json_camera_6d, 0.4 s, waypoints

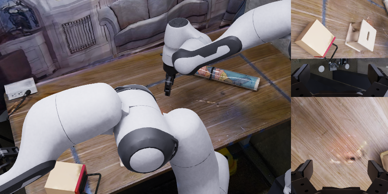R 102 -43 1419, -4 67 74, -24 71 -66, 78. L -368 197 940, 42 13 90, 68 -69 -22, 83. Camera 1178, 0 -70 -72
{"right": {"position": [0.102, -0.043, 1.419], "rotation": [0.969, 0.209, -0.135, -0.245, 0.709, -0.662], "gripper": 0.078}, "left": {"position": [-0.368, 0.197, 0.940], "rotation": [-0.594, -0.710, 0.379, 0.685, -0.693, -0.224], "gripper": 0.083}}

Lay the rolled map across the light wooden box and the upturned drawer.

{"right": {"position": [0.159, -0.064, 1.438], "rotation": [0.964, 0.212, -0.162, -0.265, 0.686, -0.678], "gripper": 0.078}, "left": {"position": [-0.368, 0.197, 0.940], "rotation": [-0.594, -0.709, 0.379, 0.684, -0.694, -0.225], "gripper": 0.083}}
